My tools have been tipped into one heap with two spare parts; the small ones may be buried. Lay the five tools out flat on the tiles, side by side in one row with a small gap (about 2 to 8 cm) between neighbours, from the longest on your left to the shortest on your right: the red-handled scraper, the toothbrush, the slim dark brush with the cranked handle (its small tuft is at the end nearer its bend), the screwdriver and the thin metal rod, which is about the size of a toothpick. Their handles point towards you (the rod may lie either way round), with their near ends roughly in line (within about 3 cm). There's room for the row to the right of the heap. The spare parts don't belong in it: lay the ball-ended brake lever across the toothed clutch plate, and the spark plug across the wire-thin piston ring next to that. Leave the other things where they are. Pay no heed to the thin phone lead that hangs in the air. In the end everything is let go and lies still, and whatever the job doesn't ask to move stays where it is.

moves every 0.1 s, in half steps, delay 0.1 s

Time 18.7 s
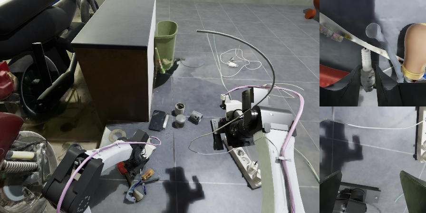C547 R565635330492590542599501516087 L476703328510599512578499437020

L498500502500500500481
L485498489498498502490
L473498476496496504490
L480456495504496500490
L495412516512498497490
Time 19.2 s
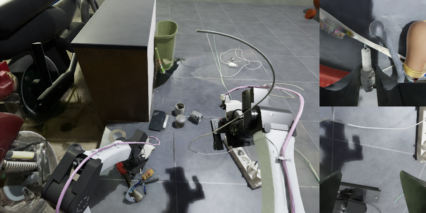C547 R565635330492590542599501516087 L474703327510599510579498439020

L503402512510502497490
L511404511510504497490
L509434509508504499490
L509458511510504499490
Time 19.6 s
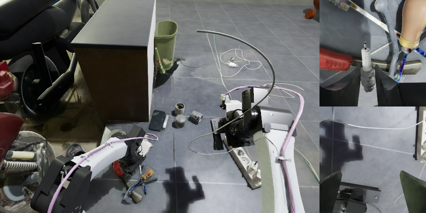C547 R565635330492590542599501516087 L472694325509599508579498439020

L513468517512504497490
L511468517512504497490
L509470517510504497490
L509470517510504497490
L509474515510502497490
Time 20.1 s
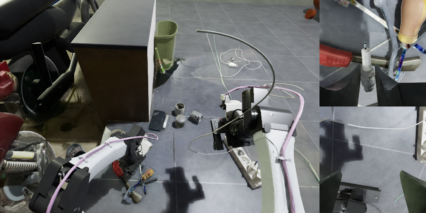C547 R565635330492590542599501516087 L473691326510599510579498439020

L505482508506502498490
L504492502
hold
hold
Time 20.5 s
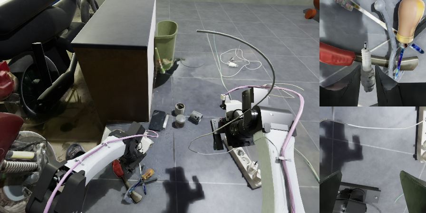C547 R565635330492590542599501516087 L474689327511599512579499438020

hold
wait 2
R488510497498492500500 L502496530506502498490
R476520495498482500500 L502490560510504497490
R469528490496478502500 L503490578512506497490
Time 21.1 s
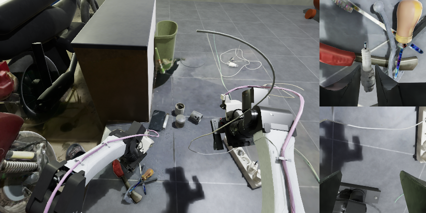C547 R564635330492590543598500517087 L475687330512598515577500436020

R461534490496470502500 L497502586510510497490
R458534493498466500500 L492508590510514497490
R456534495498462500500 L494512592510518497490
R468526496498472500500 L496512562506514496490
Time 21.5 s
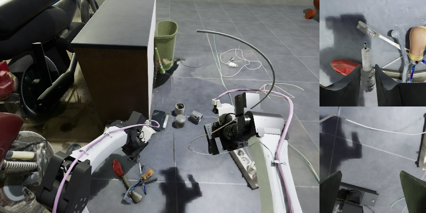C547 R560639329486590542596501530087 L475685342514597521574504433020

R470526496498472502493 L500512562506516494490
R466528494498468502493 L500512570506516492490
R458532493498462502500 L500512588509518491490
R466526494498470500500 L498516560504514492490
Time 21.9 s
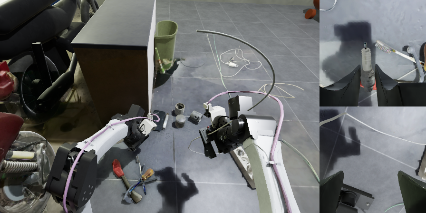C547 R555642329480590540591501542081 L475685354517595525569507428020

R466526494498470500500 L500516562504516492490
R464528494498468500500 L504514570505516490490
R458534493498464502500 L502514588507518490490
R468528494498472502500 L498516558504514492490
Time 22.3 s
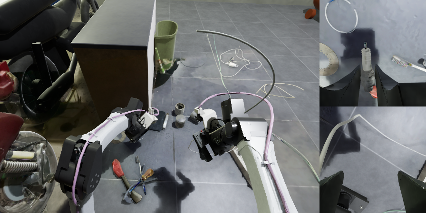C547 R550646329474589537582501557081 L476684368523593529562509422020

R468530494498472502494 L498520556502514492490
R464532494498468502494 L502522568505516490490
R458538491496464502500 L501524582507518488490
R452544493496458502500 L496554568503516490490
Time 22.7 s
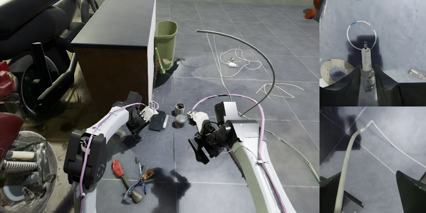C547 R546649329470589534575501566076 L477684377527591532557512419020

R448548493496452502500 L499576554501514490490
R456542493494460502500 L500572536499510492490
R460542493492462501495 L496578502490508493490
R460544493494462502495 L491578481488504495490
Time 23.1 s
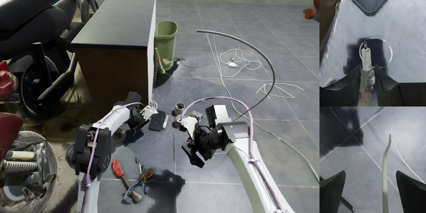C547 R539654328462588528560500580074 L477693385531590532552512415020

R456546491494462502500 L488588467484502497490
R450552491494456502500 L494572468484502497490
R444556490494450502500 L505542484490502495490
R441560488492446501494 L506524494496502494490
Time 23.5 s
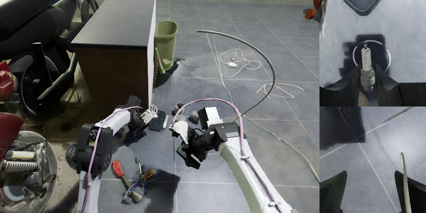C547 R533659328457588520543500591071 L477699384531590530551510415020

R441560488492444503494 L506524494496502494490
R441558488494442504494 L504524492494502496515
R439558486494442504500 L503526490494502496515
R436550492498442504495 L501524490494500496513
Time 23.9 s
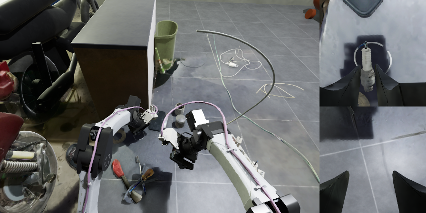C547 R524666328453588507516501599064 L477698384532590530551511414033

R434542500502442506500 L499526490492500496500
R431532508506442506495 L501526488492500498500
R427522517509442509500 L501526488492500498500
R427522517507442508495 L499522490
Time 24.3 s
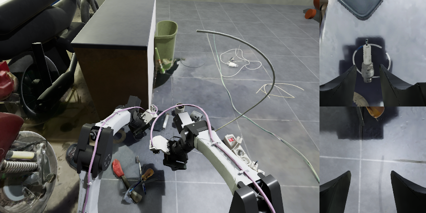C547 R515672328451587494489500599058 L478700384534590529550509414034

R429532510503442508500 L499514492
R432542500500442506495 L496506498
R434546494500442504500
R434546494500442504500
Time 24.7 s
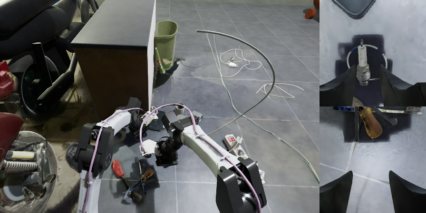C547 R505677330452586483462497592052 L478701383534590527550507414034

R438542492498444504500
R454532493498458504500
R460530493498464504495
R462526494498466504495
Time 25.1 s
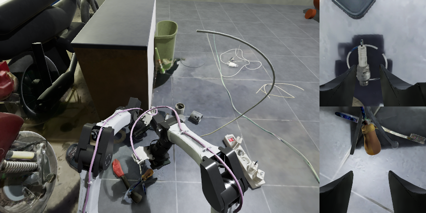C547 R498682330456586473442496581051 L478702383534590527550507414034

R462528494496468504500
R467528490496472502500
R475522490496480502500
R483520489494484502500
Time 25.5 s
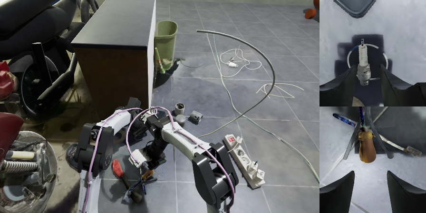C547 R494685330459586468432495573048 L478702383534590527550507414034

R489522487492486499500
R491528485490486497500
R491530485490486497500
R491528483490486497500
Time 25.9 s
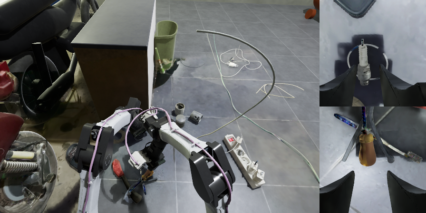C547 R494687330461585465429496570048 L478702383534590527550507414034

R491522485490488497500
R491516489492490499500
R491514491494494500500
R491512491494494500500
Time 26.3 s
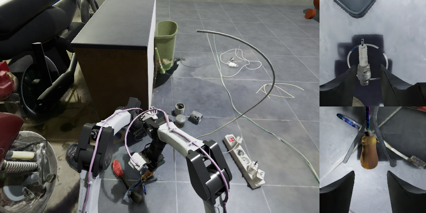C547 R494688329463585462426498568048 L478702383534590527550507414034

R493512490494496500500
R491512489494496500500
R493512490494496500500
R496508494
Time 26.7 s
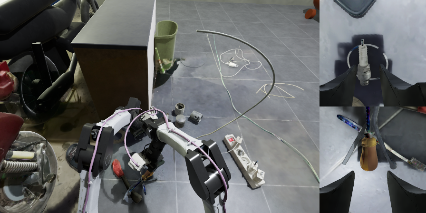C547 R493689328464584461425499567048 L478702383534590527550507414034

hold
hold
hold
hold
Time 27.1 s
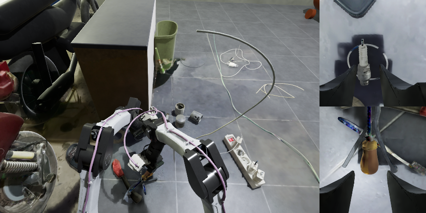C547 R493690328464584459425500566048 L478702383534590527550507414034

hold
R504520496498502498500 L506472504504502500500
R506536492496502498500 L510452507506502500500
R511546489494502496500 L513436511508502499500
R517552481490504493500 L517422521514502497500
R517548481490504493500 L520416525516502497500
R517540483492504496500 L519416521516502497500
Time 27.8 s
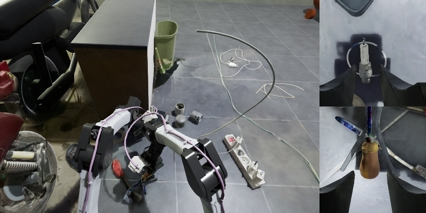C547 R493695327464584458425500566048 L478700382534591526550506414034

R515530487492504496500 L517420521516502497500
R511524491496504498500 L511424513512502499500
R506524494 L508428506510502499500
R506524496498502498500 L506428504510502499500
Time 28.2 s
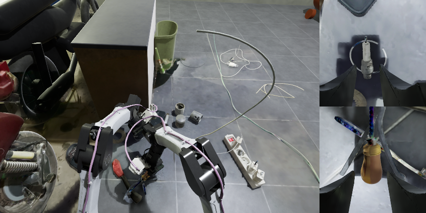C547 R493697327464583458425501566048 L478697383534591525551505414034

R506524494498502498500 L506428504510502499500
R504526496 L506426504510502499500
R504524494498502498500 L508428506512502499500
R507522490 L509432511512502499500
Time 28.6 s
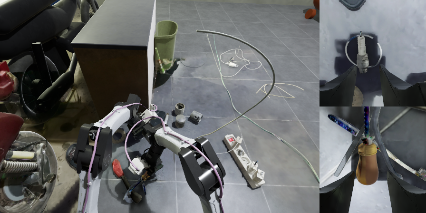C547 R492699328463584459425499566048 L477695380533592522551503414034

R509516489 L509436515514502499500
R511516487 L509438515514502499500
R509514487 L509442515514502499500
R509514487 L509442515514502499500
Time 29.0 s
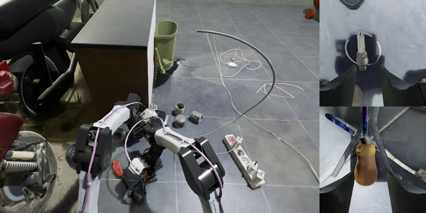C547 R492700328463584459425499566048 L477694380533592523551503414034

R507510490 L507448514512500499500
R504506496 L503466508508500499500
R502502498 L502490502
L500506498
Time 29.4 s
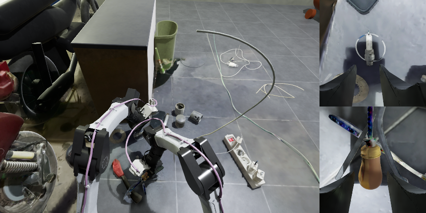C547 R493701327464583458425500566048 L478686383534590529551508414034

L500508498
L500508496
L500508498
L500508498
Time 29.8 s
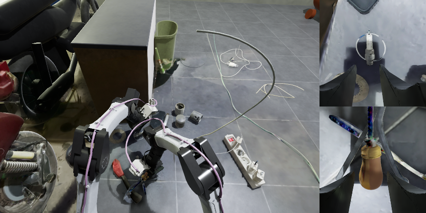C547 R493701327464583458425501567048 L477686383534590529551508414034

L500508498
L500508498
L500508498
L500508498
L500508498
L500508498
L500508498
L500508498
L500508498
L500506498
L500506498
L500506498
R500500500500500502460 L500506498
R500500502500500502460 L500506498
R493456512506500504470 L500504498
R487414521510500507470
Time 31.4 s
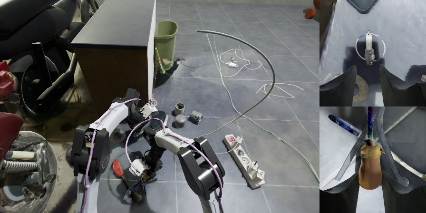C547 R493701327464583458425501567031 L477687383534590528551508414034

R491402513508500504470
R493400510508500506490
R496424506506500506490
R491446511510500507490
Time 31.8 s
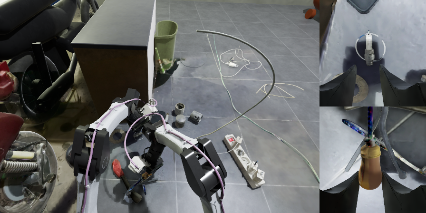C547 R494693325466583455425505567031 L477687383534590528551508414034

R489460515509500509490
R491462513509500509490
R489462515509500509490
R491462513509500509490
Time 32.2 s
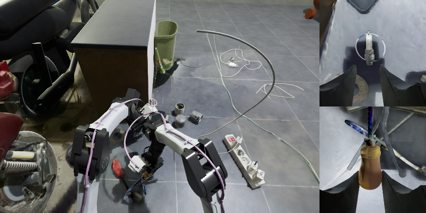C547 R494691325466583456425505567031 L477687383534590528551508414034

R491464513510500507490
R494474508506500504490
R496488506
hold
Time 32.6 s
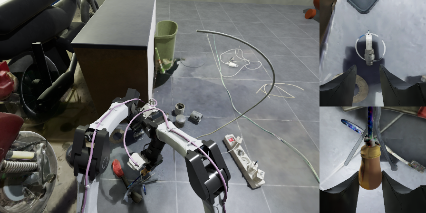C547 R493687327463584459425500567031 L477687383534590528551508414034

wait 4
R500504498
R500504498
R500504498
R500504498
R500504498
R500504498
R500504498
R500504498
R500504498
R500504498
R500504498
R520508493498512498490
R539510488496524498490
R555508481496540496490
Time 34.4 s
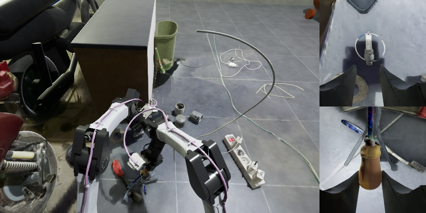C547 R494689325463583459427502568031 L477687382534590528551508414034

R559492486502550496490
R559484488502556496490
R559488482500558494490
R561496482497560492490
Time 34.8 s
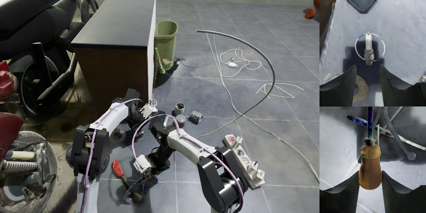C547 R502689324455584471445499584031 L477687382534590528551508414034

R563500480497562492490
R561500484497560490490 L504504470500496502500
R561500484497556490490 L506510440498492504500
R549500489497546492490 L508496438502490504500
